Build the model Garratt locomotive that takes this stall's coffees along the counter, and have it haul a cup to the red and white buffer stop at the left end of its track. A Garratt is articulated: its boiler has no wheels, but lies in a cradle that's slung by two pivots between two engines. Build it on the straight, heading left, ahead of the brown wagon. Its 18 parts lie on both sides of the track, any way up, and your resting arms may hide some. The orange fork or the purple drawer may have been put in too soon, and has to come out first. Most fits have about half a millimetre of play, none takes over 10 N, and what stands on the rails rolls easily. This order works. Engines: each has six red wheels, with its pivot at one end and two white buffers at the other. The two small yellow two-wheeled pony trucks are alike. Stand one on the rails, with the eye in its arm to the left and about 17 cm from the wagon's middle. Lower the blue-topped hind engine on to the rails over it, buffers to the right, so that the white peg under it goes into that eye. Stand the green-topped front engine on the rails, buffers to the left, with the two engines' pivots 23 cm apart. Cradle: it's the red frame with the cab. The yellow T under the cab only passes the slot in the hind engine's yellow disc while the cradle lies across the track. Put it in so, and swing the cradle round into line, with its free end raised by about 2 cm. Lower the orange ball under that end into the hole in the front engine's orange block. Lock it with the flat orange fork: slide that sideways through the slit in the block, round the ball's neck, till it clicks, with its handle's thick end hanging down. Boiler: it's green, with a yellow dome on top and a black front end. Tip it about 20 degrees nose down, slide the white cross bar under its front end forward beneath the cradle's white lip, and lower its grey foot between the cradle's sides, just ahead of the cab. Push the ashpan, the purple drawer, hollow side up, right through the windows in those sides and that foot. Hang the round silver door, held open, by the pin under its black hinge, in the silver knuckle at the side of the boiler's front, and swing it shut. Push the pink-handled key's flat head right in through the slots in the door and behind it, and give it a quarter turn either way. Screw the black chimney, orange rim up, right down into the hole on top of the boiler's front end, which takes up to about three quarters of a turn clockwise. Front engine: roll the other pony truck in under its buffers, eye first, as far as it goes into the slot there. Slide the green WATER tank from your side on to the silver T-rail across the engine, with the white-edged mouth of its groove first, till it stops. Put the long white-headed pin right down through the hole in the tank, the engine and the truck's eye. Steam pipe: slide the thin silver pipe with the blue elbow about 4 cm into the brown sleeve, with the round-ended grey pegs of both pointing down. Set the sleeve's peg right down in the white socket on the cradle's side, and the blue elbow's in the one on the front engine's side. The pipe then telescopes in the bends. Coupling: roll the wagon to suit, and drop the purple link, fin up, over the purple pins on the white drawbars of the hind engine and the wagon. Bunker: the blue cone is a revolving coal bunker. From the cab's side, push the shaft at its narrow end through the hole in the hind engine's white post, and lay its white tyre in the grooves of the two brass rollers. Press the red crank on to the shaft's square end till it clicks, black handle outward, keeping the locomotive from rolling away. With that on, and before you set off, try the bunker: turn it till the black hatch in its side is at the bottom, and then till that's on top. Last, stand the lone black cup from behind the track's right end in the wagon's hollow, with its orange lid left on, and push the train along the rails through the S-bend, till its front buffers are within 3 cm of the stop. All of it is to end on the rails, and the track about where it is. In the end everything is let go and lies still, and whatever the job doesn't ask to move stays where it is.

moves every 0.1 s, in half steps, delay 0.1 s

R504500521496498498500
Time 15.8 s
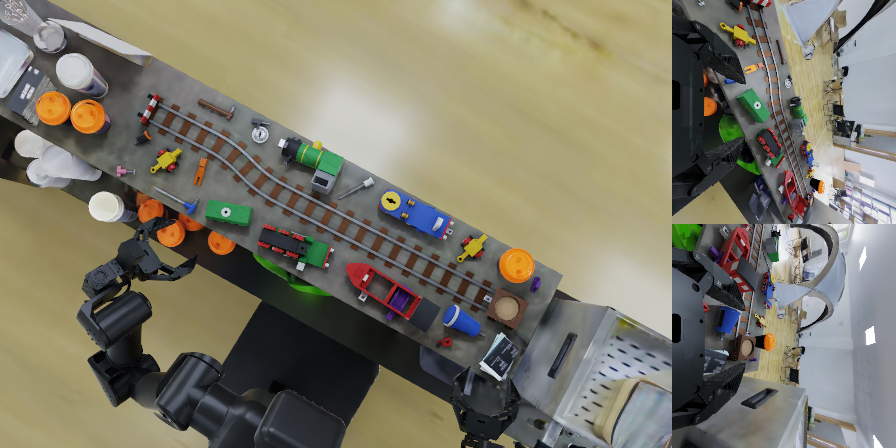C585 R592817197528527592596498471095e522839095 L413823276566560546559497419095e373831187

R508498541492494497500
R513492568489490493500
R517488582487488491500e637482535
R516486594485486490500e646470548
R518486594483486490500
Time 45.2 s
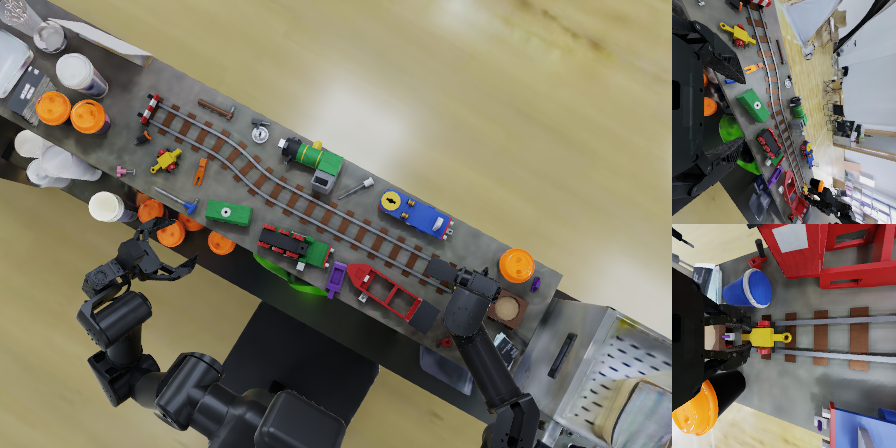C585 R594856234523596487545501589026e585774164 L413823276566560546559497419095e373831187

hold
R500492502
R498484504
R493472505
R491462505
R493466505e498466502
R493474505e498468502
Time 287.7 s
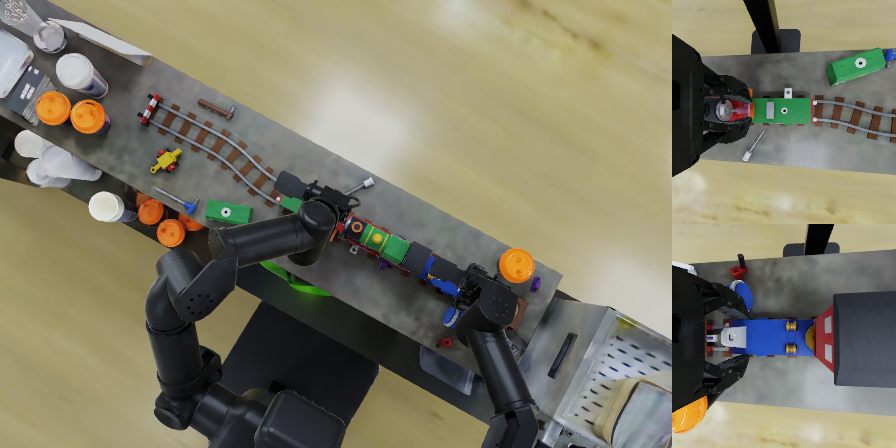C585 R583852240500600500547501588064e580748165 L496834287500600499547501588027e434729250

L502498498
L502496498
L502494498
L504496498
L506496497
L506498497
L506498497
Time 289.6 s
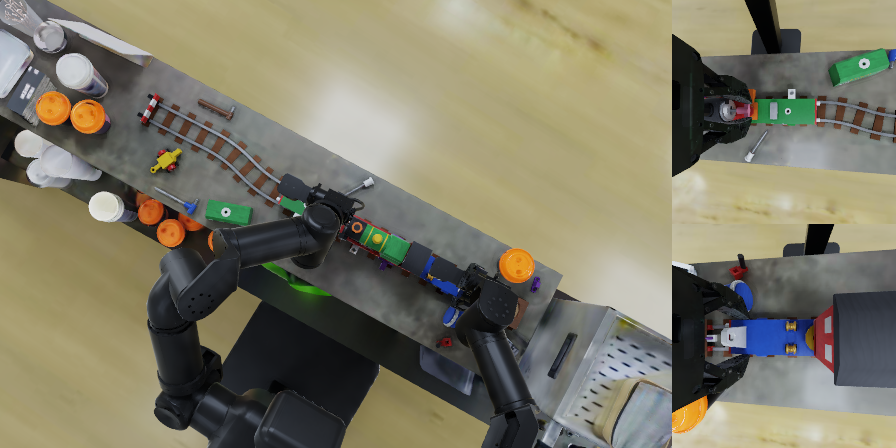C585 R583852240500600500547501588064e580748165 L498833285499600500547500588027e435730250

L511498495
L508500499
L508500499
L506498499
L504496500e495506506
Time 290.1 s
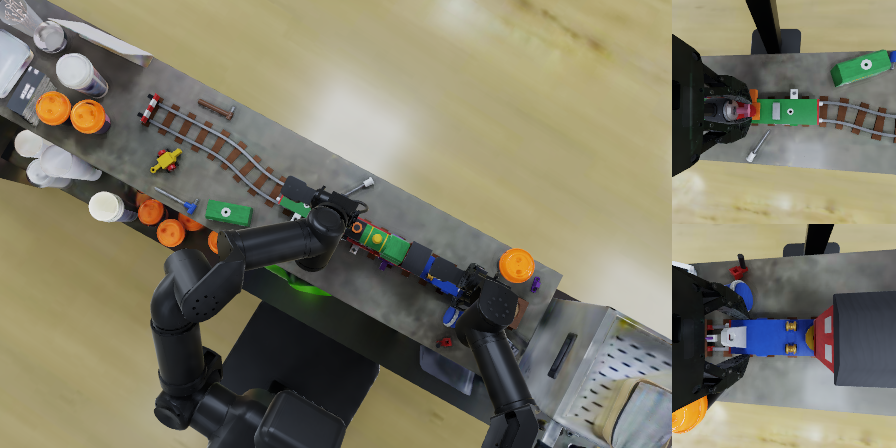C585 R583852240500600500547501588064e580748165 L500833285499600500547500588027e436730249

L504494500e493506507
L502496498
L502498498
L502500498
L502502498
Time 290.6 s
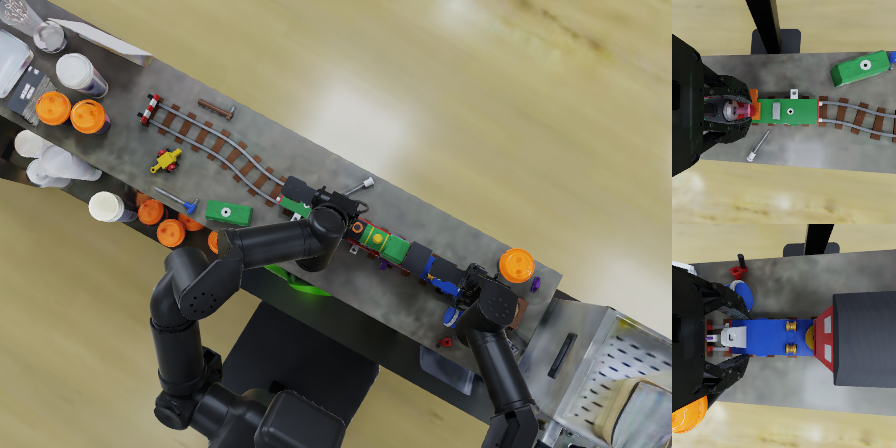C585 R583852240500600500547501588064e580748165 L500833285499600501547500588027e436730250

L502502498
L504502498
L502504498
L502502498
L502498500
L502496500
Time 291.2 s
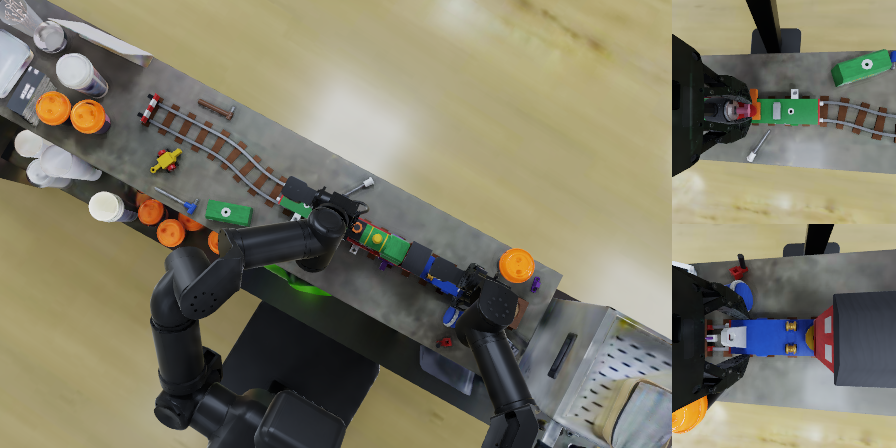C585 R583852240500600500547501588064e580748165 L500833284499600500547500588027e436731251

L502494500
L504496498
L506498499e497506506
L506498499e497508506
L504500496
hold
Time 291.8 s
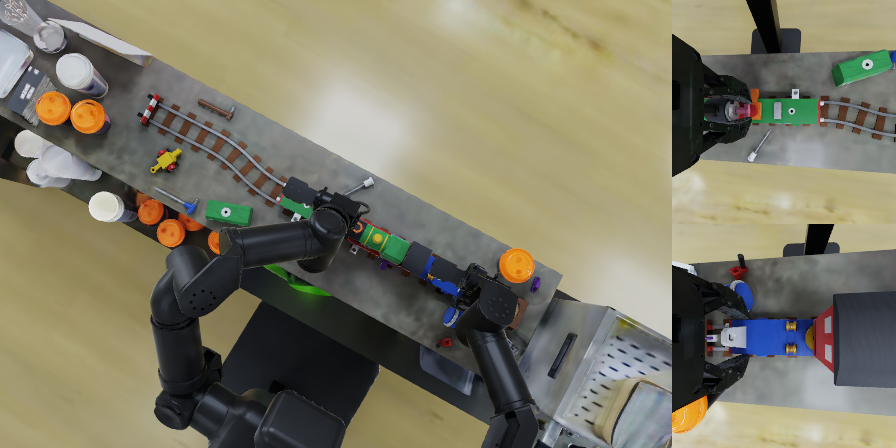C585 R583852240500600500547501588064e580748165 L501833284499600501547500588027e436732251

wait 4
L506500497
L511500493498500496490
L511500495
L504500498
L504500498515500492490
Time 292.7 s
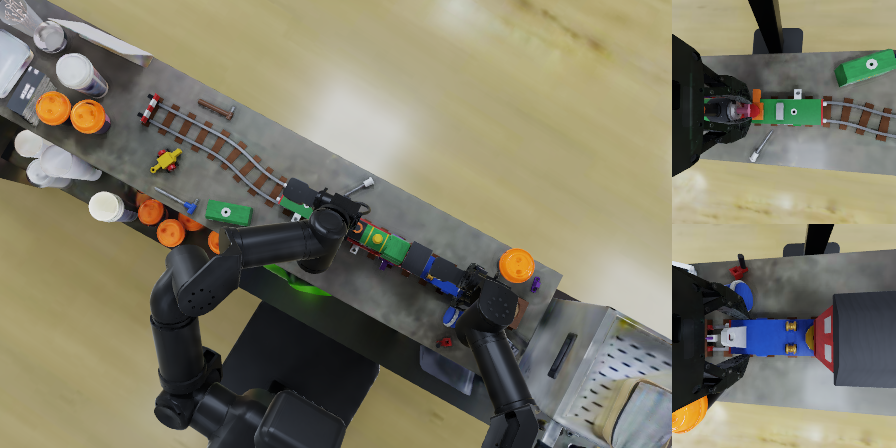C585 R583852240500600499547501588064e580748165 L501833283500600500547500588027e435732251

L504498500528500485490
L503496494532502483490
L503496494532504483490
L501496494532504483490
L501498494532502483490
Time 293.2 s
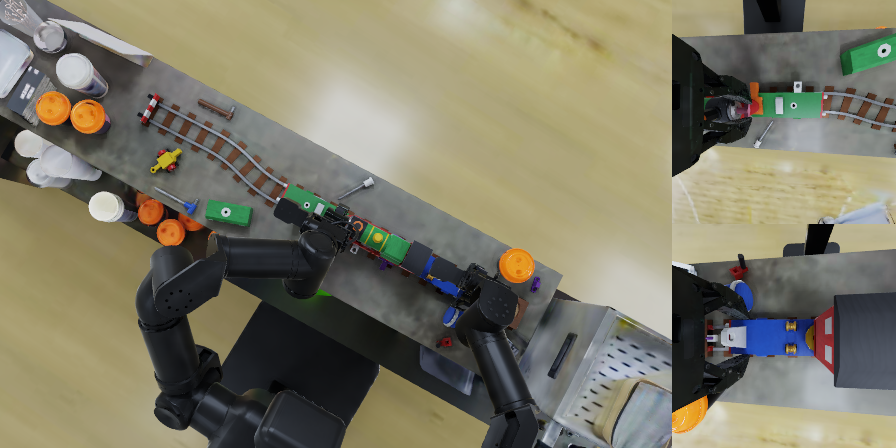C585 R583852240500600499547501588064e580748165 L502833284514595528544469584027e427730251

L503498494532502481490
L502498496532502481490
L500500496532502483490
L500500496532502483490
L500500496532502483490
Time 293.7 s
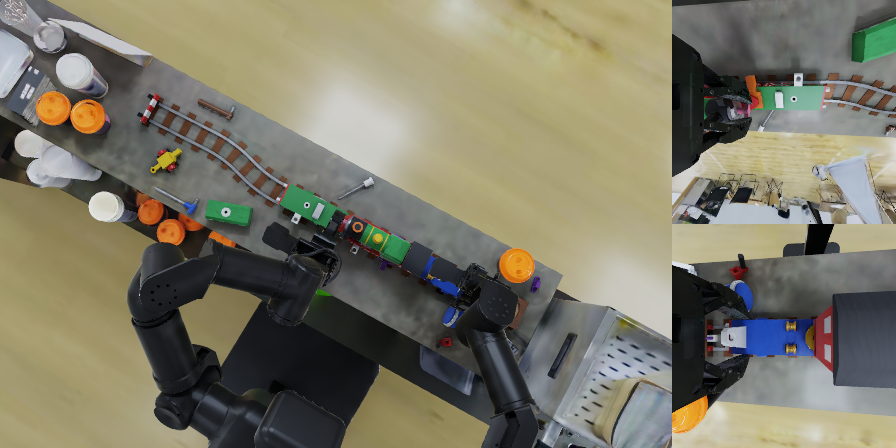C585 R583852240500600499547501588064e580748165 L502833284527581552538441572027e423732253

L502502496532502483490
L502502498532502483490
L500502498532502483490
L500504498532502483490
L500504496532502483490
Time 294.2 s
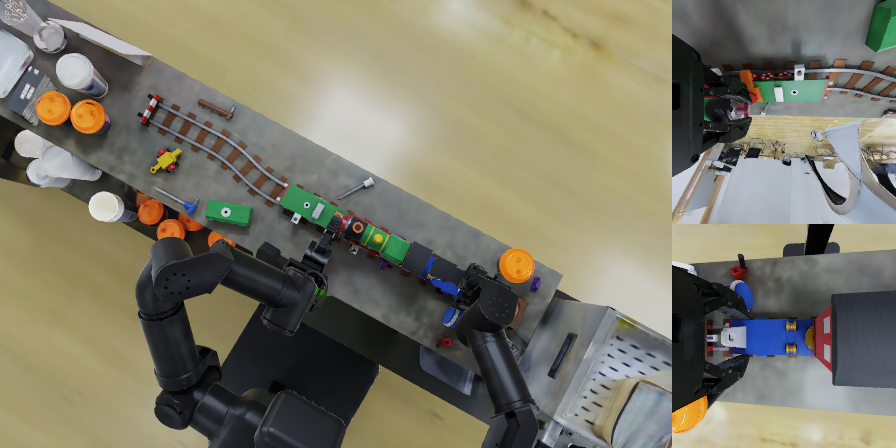C585 R583852240500600500547501588064e580748165 L502832284539557572527418551027e426737256

L498506496519502492514e528516505
L498506496504500498512e514500499
L502498500502500500511
L500500502502500500505
hold
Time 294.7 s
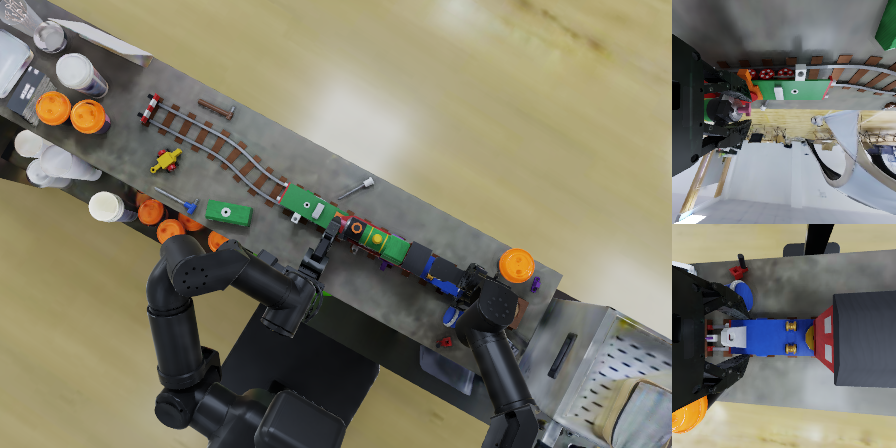C585 R583852240500600500547501588064e580748165 L502833284542547578522412541037e430741257

hold
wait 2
L496500504498500502500
L493500505496500504500
L491496507
L491496505496500502500
